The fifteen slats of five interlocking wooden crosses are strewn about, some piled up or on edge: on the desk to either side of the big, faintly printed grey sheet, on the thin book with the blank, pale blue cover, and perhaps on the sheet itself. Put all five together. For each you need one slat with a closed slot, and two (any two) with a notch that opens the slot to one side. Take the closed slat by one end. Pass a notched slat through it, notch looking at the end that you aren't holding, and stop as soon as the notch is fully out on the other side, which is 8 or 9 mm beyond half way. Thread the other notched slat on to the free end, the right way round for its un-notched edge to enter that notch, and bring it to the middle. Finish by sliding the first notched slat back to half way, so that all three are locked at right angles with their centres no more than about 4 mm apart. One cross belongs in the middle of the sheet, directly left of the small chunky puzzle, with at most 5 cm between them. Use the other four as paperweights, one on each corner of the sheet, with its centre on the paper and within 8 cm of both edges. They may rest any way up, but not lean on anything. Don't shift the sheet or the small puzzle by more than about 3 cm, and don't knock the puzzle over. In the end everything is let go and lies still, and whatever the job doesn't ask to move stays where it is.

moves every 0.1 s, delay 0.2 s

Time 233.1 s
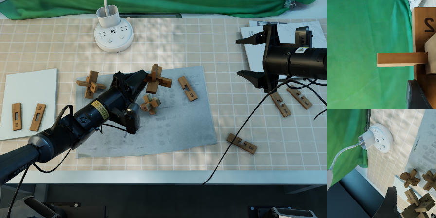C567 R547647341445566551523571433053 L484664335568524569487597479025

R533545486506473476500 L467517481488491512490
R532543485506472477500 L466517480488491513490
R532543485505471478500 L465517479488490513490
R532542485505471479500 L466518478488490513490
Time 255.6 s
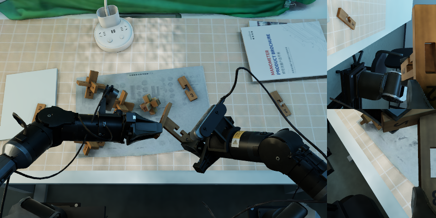C567 R512664297434570527553518583025 L496655300594534511534406501024

R499499504501490499490
R498499504502490499490 L501498498
R498498504502489500490 L502498497
R498498504502490500490 L502498496
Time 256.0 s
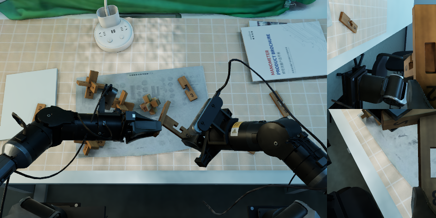C567 R512663300434571522545515588025 L495655301593534513534406501024

R498498504502490501490 L502498495
R497498504501493502490 L502498495
R497497504501495502490 L502497495499503499490
R496496504500497502490 L503497495499503499490
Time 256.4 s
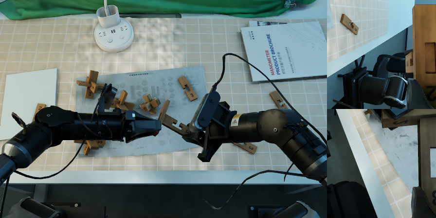C567 R512664302432572518537512592025 L495655302593534513535406501024

R496496504 L503497495498502498490
R495496504 L502498495
R495495505499501502490 L502499495
R495495505499502502490 L501499496
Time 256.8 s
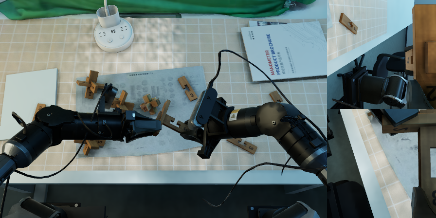C567 R510663303431571516533512594024 L495655302593534512534406500024

R495496505499503502490 L501499497
R494496505499503502490 L500500498
R495497505499504502490
R494497505499504501490
